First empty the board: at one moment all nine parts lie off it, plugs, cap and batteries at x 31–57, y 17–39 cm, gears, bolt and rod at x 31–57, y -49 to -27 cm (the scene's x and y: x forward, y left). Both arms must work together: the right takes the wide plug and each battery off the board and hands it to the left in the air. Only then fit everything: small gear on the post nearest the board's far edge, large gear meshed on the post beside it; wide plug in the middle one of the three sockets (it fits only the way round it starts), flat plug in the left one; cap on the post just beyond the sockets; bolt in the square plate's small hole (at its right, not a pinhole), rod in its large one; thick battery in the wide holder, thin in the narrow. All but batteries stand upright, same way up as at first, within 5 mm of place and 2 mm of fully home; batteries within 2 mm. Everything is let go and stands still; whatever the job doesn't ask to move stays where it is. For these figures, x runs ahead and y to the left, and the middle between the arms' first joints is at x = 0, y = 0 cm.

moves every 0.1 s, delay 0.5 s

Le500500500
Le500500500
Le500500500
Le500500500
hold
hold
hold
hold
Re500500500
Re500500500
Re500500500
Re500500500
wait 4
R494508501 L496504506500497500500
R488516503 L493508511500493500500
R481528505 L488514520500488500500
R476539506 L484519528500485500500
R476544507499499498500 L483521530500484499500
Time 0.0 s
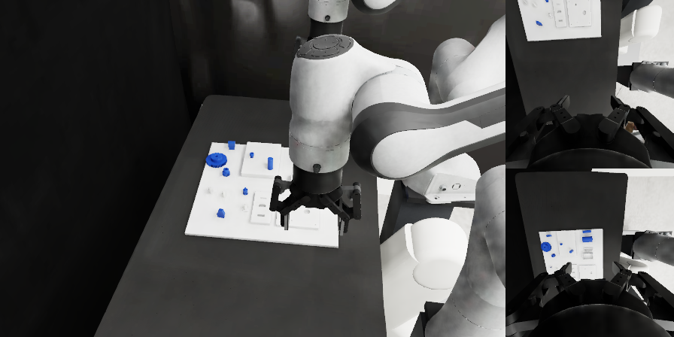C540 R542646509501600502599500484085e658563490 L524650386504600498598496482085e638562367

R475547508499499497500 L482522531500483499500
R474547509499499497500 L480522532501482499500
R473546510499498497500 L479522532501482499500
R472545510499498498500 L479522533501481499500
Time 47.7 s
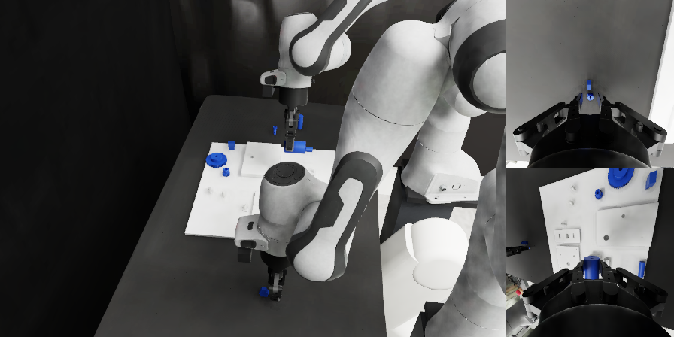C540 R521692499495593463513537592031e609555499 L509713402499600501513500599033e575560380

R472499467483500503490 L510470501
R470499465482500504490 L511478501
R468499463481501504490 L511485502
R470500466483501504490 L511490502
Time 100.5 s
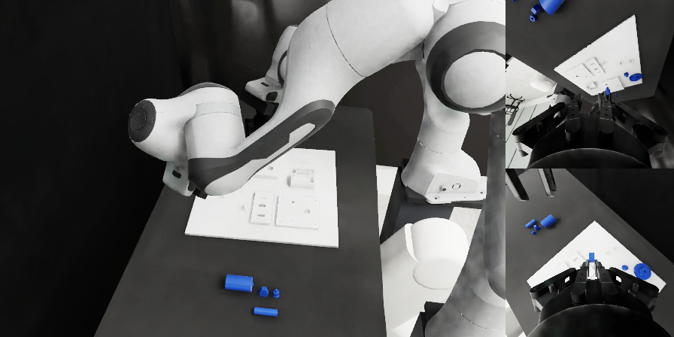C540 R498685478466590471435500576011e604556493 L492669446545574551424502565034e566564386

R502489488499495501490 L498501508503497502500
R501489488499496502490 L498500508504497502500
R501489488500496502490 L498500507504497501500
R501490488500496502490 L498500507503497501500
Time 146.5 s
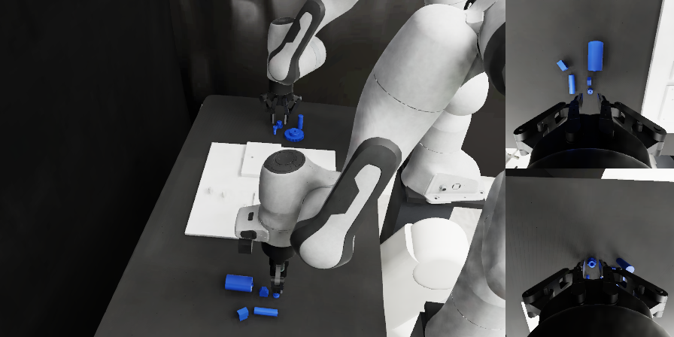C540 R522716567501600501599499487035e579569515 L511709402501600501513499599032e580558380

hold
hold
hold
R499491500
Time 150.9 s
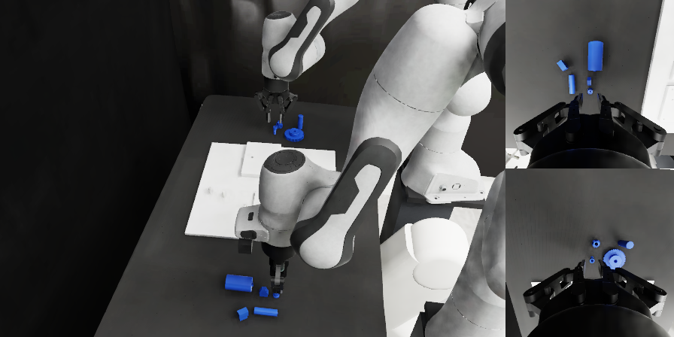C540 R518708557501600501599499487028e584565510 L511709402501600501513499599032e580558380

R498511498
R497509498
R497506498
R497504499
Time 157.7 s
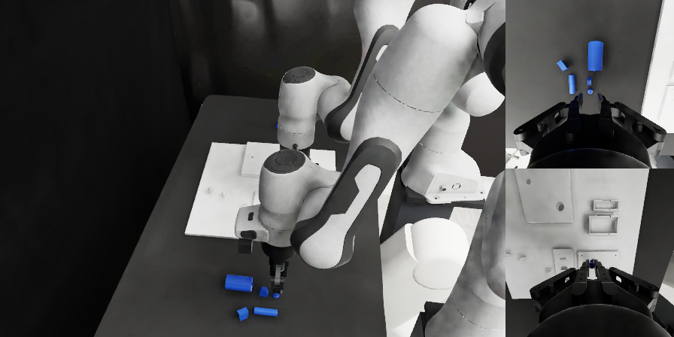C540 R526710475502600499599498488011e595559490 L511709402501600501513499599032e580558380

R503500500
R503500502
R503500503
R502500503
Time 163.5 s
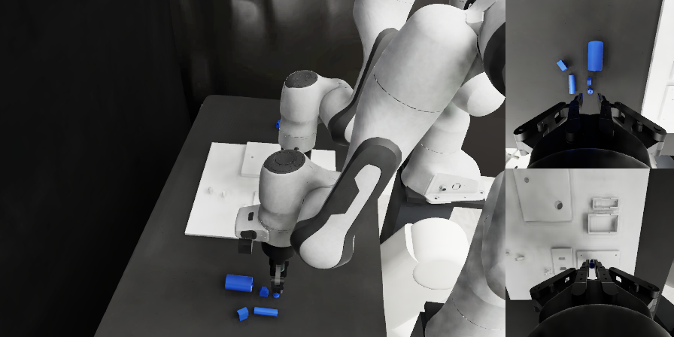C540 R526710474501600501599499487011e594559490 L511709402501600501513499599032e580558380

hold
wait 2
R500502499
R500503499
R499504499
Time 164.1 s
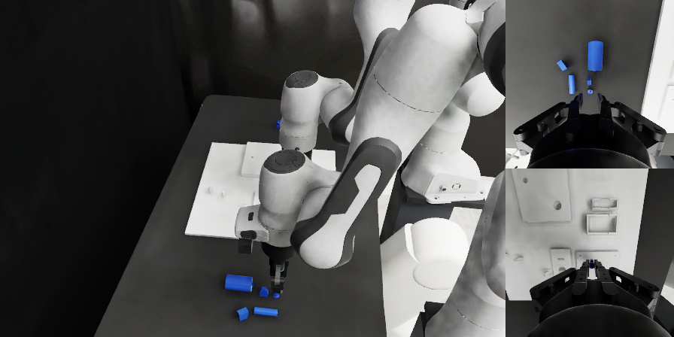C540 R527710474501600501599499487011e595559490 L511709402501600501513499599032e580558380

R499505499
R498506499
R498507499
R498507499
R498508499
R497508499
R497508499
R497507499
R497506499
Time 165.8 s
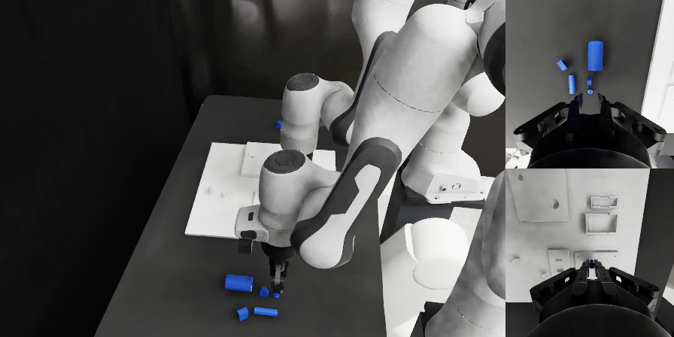C540 R527712474501600501599499488011e593560490 L511709402501600501513499599032e580558380

hold
hold
R500497500
R500496500
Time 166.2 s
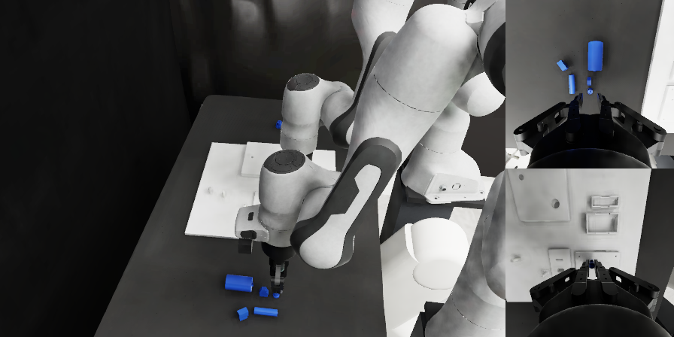C540 R527713474500600501599500488011e592560489 L511709402501600501513499599032e580558380

R500496500
R500497500 L500506500
R500498500 L499512500
R500499500 L499517500
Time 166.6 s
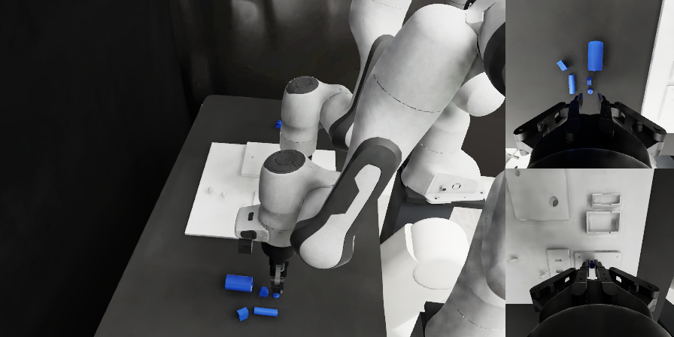C540 R526714474501600501599500487011e591560489 L511709402501600501512499599032e579558381

R500500500 L497519500
L496517501
R500501500 L496515502
L496513502
R500502500 L496512503
R500502500 L496511502
R500502500 L497509502
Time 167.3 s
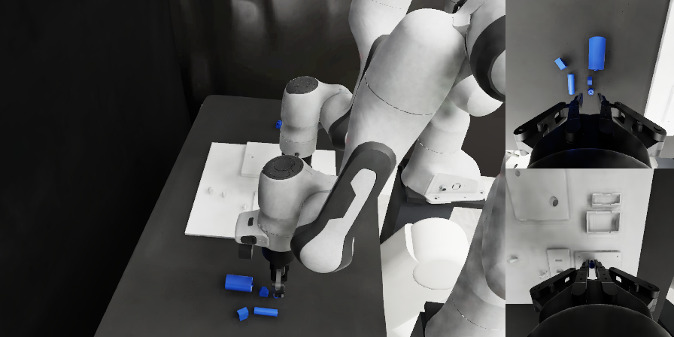C540 R526714474501600501599499487011e591560489 L512714401502600500512499599032e576559382

R500503500 L497506502
R501504500 L497503501
R501504500 L497501501
R500504500 L497500501
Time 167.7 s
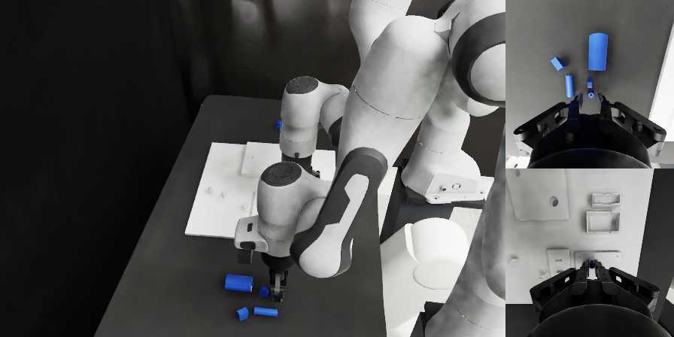C540 R526714474501600501599499487011e591560489 L511717402503600500512500599032e572561384

R500504500 L498500501
R500503500
R500503500
R500502500 L501501498
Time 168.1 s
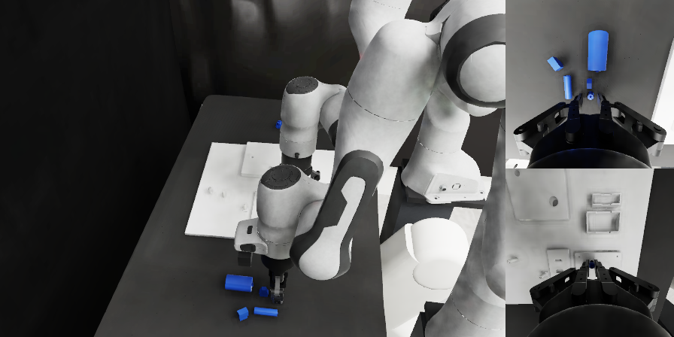C540 R526714474501600501599499487011e591561489 L511718402502600500512500599032e570562385

R500502500 L501500498
R500502500 L501500499
R500502500
R500502500
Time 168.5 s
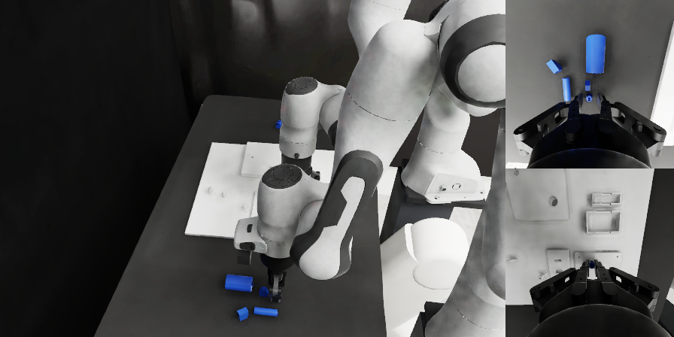C540 R526714474501600501599499487011e590561489 L510718403501600501513499599032e570562385

R500502500
R500502500
R500502500
R500502500
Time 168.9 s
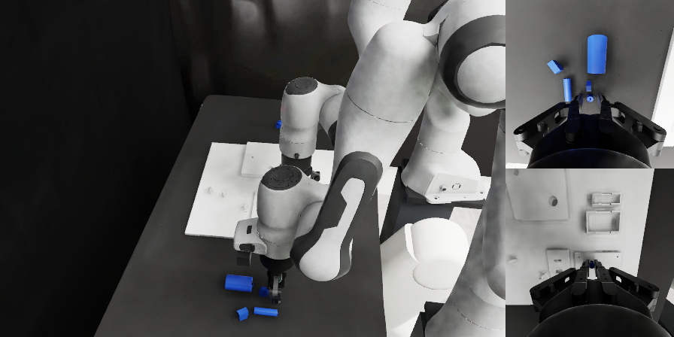C540 R526714474501600501599499487011e590561489 L511719402501600501513499599032e570562385

R500502500
R500500500 L500499500500500500468
R500498500 L500499500500500500468
R500498500500500500515 L501499500500500500472
R500498500500500500515 L500499500500500500481
R500498500500500500515 L501499500500500500488
R499497501500500500507 L501499500500500500488
R498496501 L501499500500500500488
R497495501
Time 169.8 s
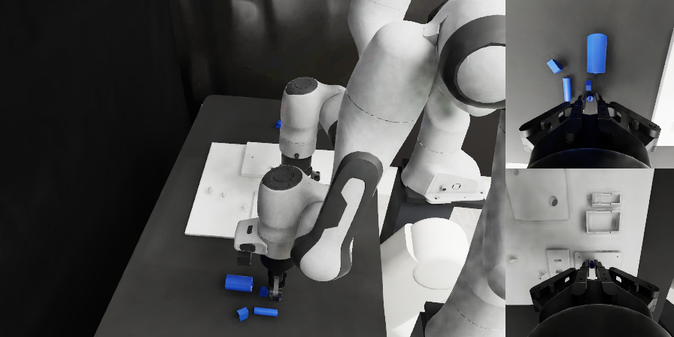C540 R526714474501600501599499487011e590561489 L511719402501600501513499599012e570562385

R498495501
R499496502
R500496502
R501497502
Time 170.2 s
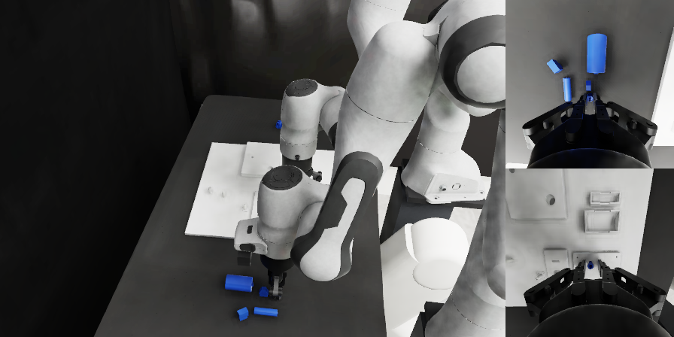C540 R527715473502600501599498487027e590561489 L511719402501600501513499599012e570562385

R501497502
R502488502 L500487500
R503479502 L500475500
R503467502 L498455507
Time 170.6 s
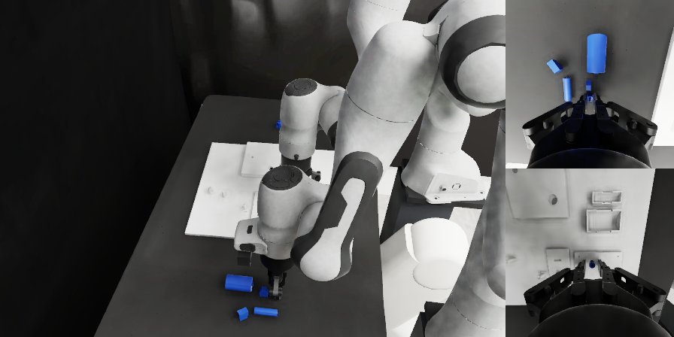C540 R526715473501600501599499487027e590561489 L511719402501600501513499599012e570562385

R504457502 L497439513
R505455509499500500505 L494446525
R507457517499500500505 L490459536
R510462524 L488476542
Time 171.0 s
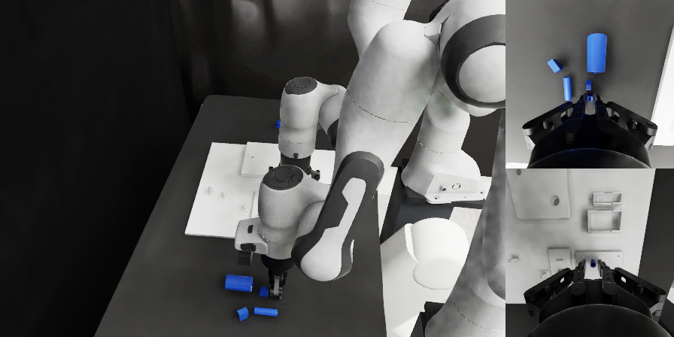C540 R526713473501600501599499487027e593560489 L510717402500600501513499599012e573561384

R511475522 L490491534
R513487529 L488499535497499498490
R514497535 L485502537497499498490
R514503543 L482504542497499498490
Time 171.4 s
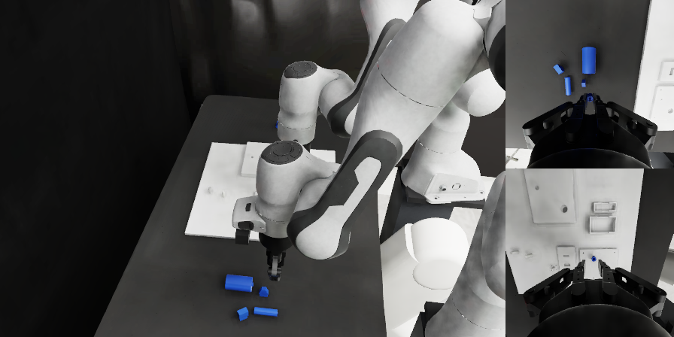C540 R525701475500600501599500487031e603557492 L509703408499600503513497599012e582557380

R513504536 L483505535497499498490
R511504537 L483505538497499497490
R511503538 L482506540496499497490
R511503543 L480505545496499498490
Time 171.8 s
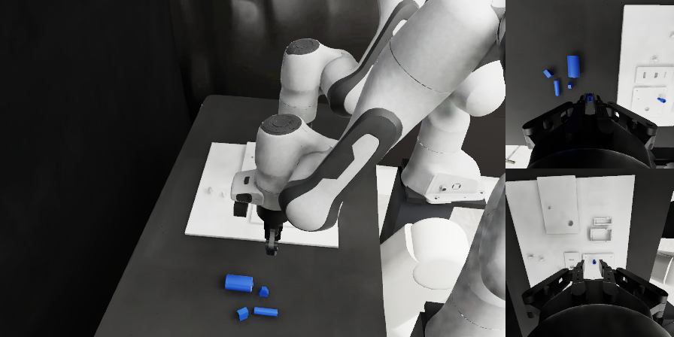C540 R526694483500600501599500486031e611555495 L508699419499600504514497599012e585557381

R509503535 L482505537497499498490
R509503537 L482506538497499498490
R509503539 L481506539497498498490
R510504544501497501500 L480506544496498498490
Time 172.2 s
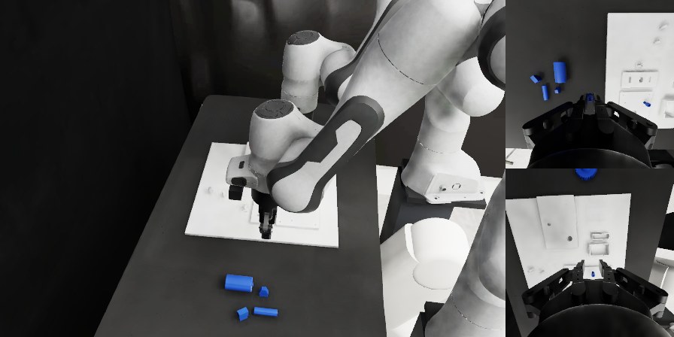C540 R528695496501600500599499485031e613554497 L504698432499600504514497599012e581558386

R508503536 L482506537496499498490
R508504538 L482508539496499498490
R508504539501497501500 L481510540496499498490
R508505544501497501500 L479511544496499499490
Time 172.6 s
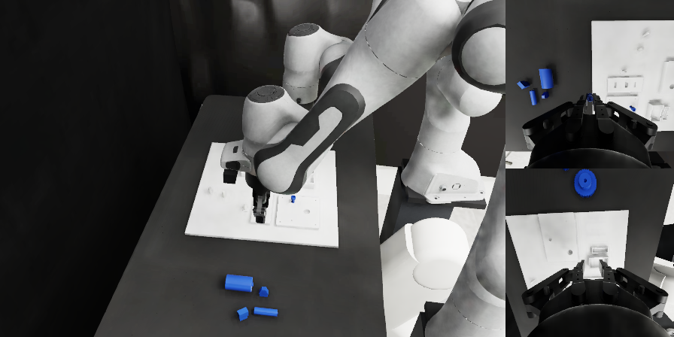C540 R530695507502600500599498485031e614554499 L501697443499600504514496599012e577561390

R507505536 L481511535496499499490
R506505538 L483518531496499499490
R505506540501497500500 L485524525496498499490
R504507547501497500500 L485530524496498499490
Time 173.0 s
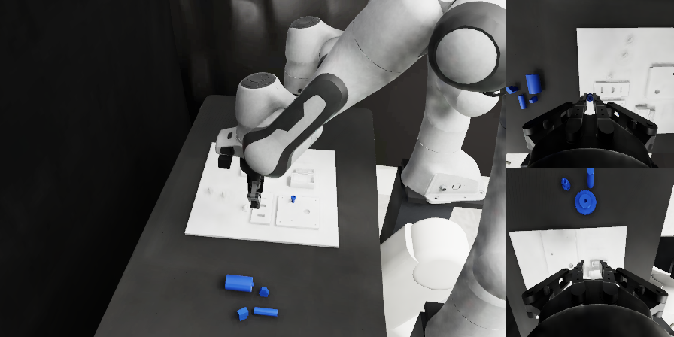C540 R532696517502600500599498485031e614555501 L499697453500600504514496599012e573563394

R502507539501497500500 L487526519497498499490
R501508541502497500500 L488528514497499499490
R501508543502497499500 L489529510497499500490
R501509548501497499500 L489531508
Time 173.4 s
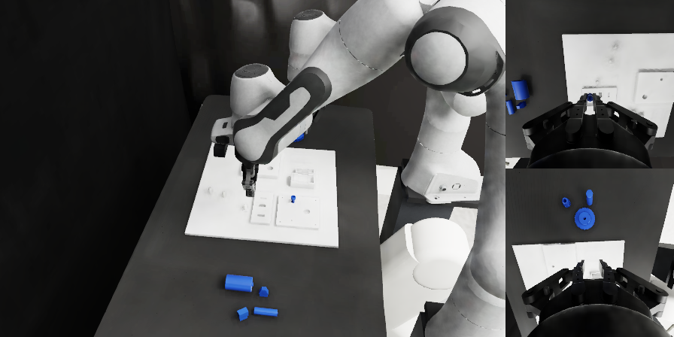C540 R535696528501600499599499484031e615555503 L496699463500600504514496599012e569567400

R500508540 L490526507
R501510540 L490520506
R500511537 L490513505
R500512536 L490509504
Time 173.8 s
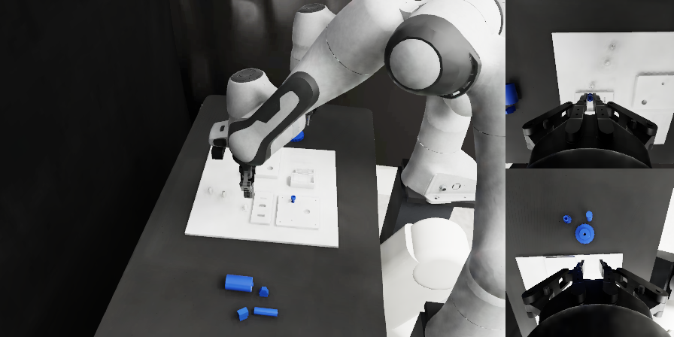C540 R537696539500600499599500485031e614555504 L495705467502600503514497599012e565571404

R500511534 L491507504
R499511528 L492507503
R499511523 L495506502
R498512519 L497505501
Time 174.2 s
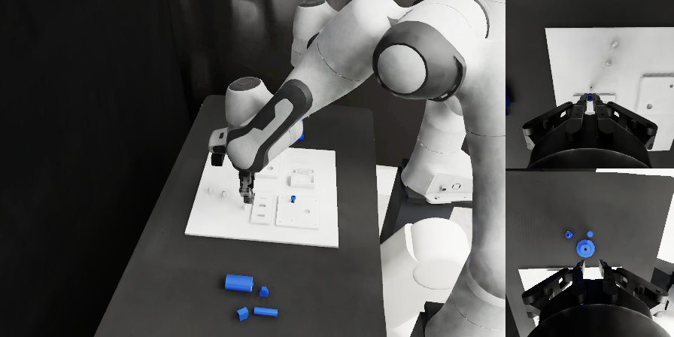C540 R538697550500600500599500486031e610556506 L495709467502600502514497599012e562573406

R498512516 L499502499
R498512516 L500500499
R498512515 L500498499
R498512515 L501498499
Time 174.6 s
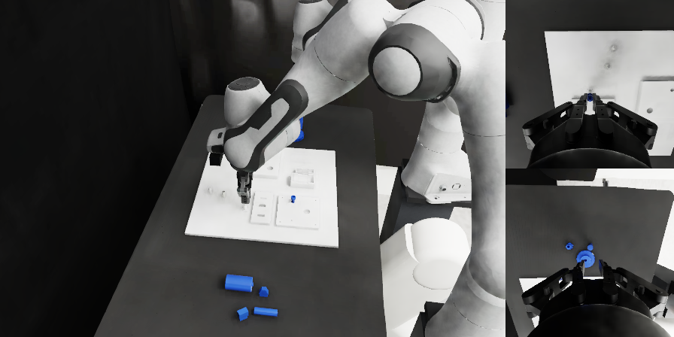C540 R539698558501600500599499486031e607556508 L493711469501600501513499599012e561575407

R498511515 L501498499
R498510513 L501498499
R498509511 L501498499
R498508508 L501498499
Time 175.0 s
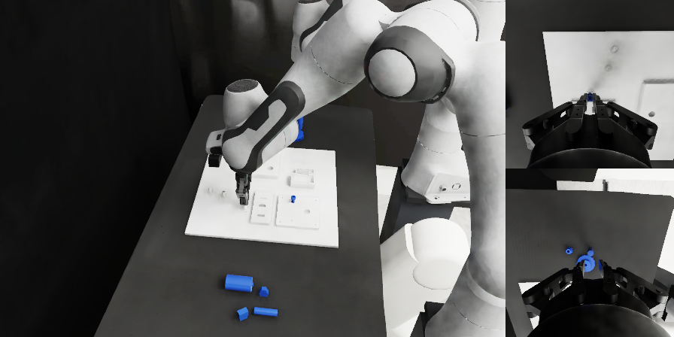C540 R540699561501600499599499486031e604557509 L492712469501600500513499599012e561576408

R498507506 L502498499
R498506506 L502498499
R498506506 L501498499
R498506505 L501498499
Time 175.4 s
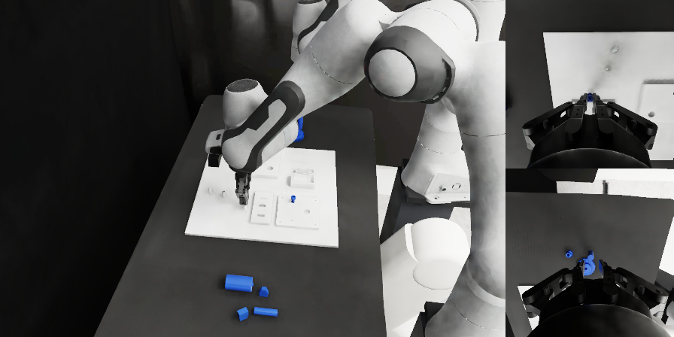C540 R540701564501600500599499486031e602558509 L492712469501600501513499599012e561576408

R499505504 L501498499
R499503502 L501498499
L502499499
L502499498
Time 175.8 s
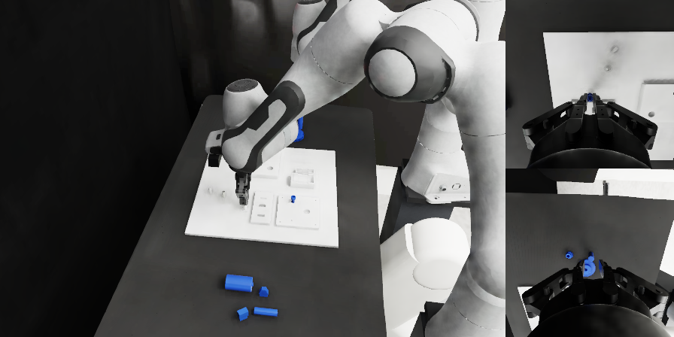C540 R540701564501600500599499487031e600558510 L492712469501600501513499599012e561576408

R499498498 L502500498
R499498498 L502500498
R500498498 L502500498
R500498498 L502500498
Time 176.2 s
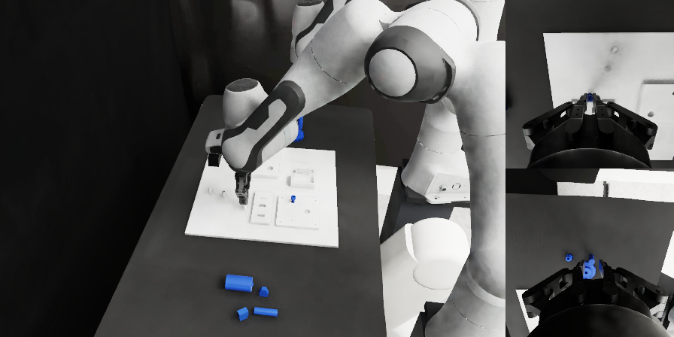C540 R540703566502600500599498487031e599559510 L492711469500600501513499599012e561575407

R501498499
R501498499
R501498499
R500498498
R500498498
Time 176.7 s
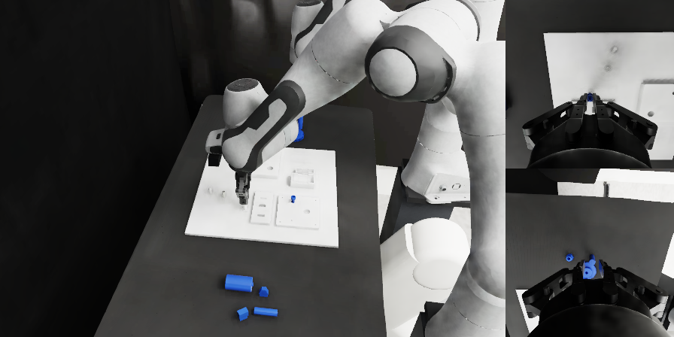C540 R539703566501600500599499488031e598559510 L493711469501600501513499599012e561575407

R500499498
R501500498
R502500498
R502500498
R502500498
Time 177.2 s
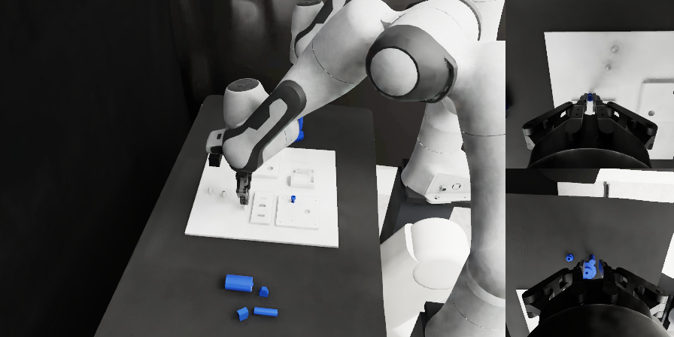C540 R539702566501600500599499488031e599559510 L493711468501600500513499599012e561575407

R502500498 L500502500
R502501498 L500503500
R502500499 L500505500
R501500499 L500506500
L499506501
L499507501
L498507502
L498507502
L497508503
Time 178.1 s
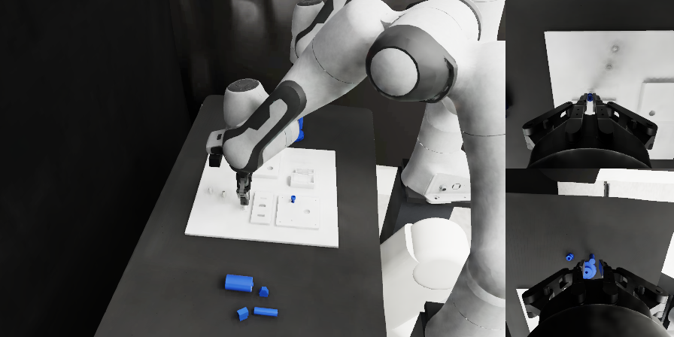C540 R539702565501600500599499488031e599559510 L493711468501600500513500599012e561575407

L497508503
L497509503
L497510503
L496510503
L496511504
L496510504
L496510504
L495509505
L495508505
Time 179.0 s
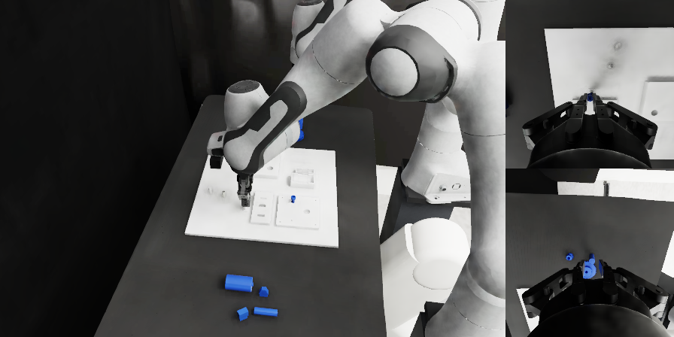C540 R539702565501600500599499487031e599559510 L494712467501600500513500599012e561575407

L495508505
L495508505
L495507505
L496506504
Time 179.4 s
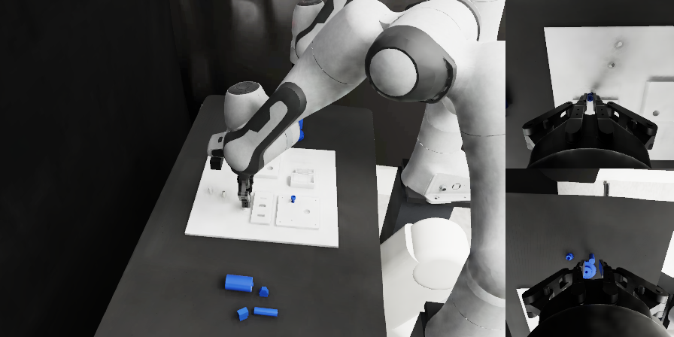C540 R539702565501600500599499487031e599559510 L494713467502600500513500599012e561575407

L496506504
L497506503
L497506503
L498506502
L498506502
L499506501
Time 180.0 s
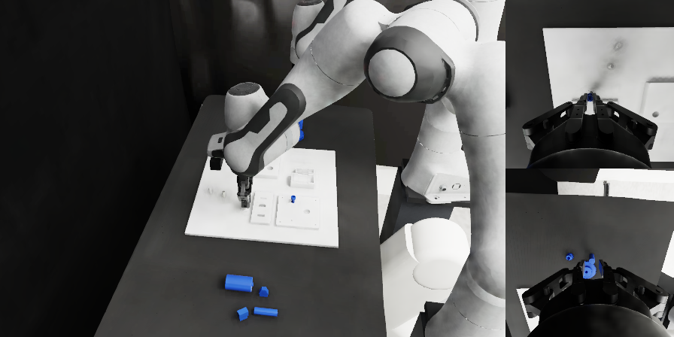C540 R539702565501600500599499487031e599559510 L493713468501600500513499599012e561576408

L499503500
hold
hold
R500506500 L500499500
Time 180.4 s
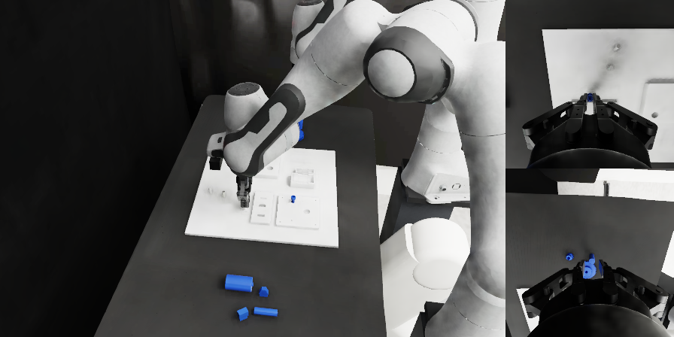C540 R539702565501600500599499487031e599559510 L493714468501600501513499599012e560576408

R500511500 L500497500
R500516500 L500497500500500500515
R500522499 L500497500500500500515
R499525500 L500497500500500500515
R498527501 L500496500500500500507
R499527502 L500484501
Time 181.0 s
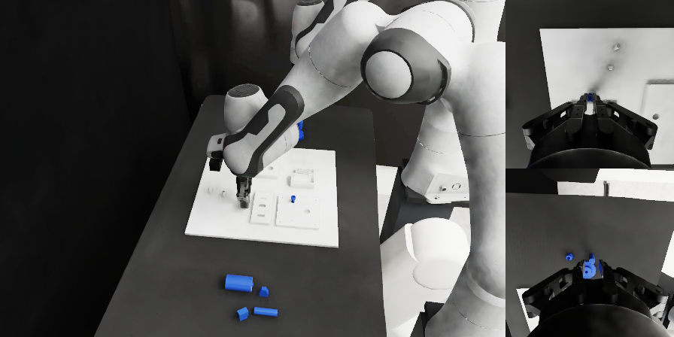C540 R539702565501600500599499487031e598559510 L493714468501600501513499599012e560577408

R499527504 L500472501
R499521505 L501458500
R499515506 L504447497
R498510506 L506454495
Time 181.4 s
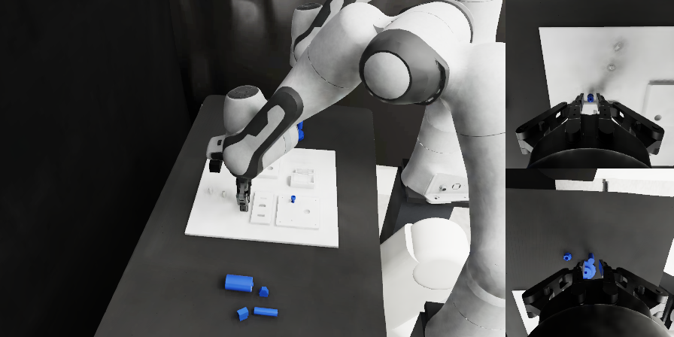C540 R540707564502600499599498486031e595560511 L493716468501600500513500599027e559577409

R497507506 L508455483499497498500
R497505505 L510459471499495498500
R498504504 L511463465499494498500
R498502502 L514472455500491497500
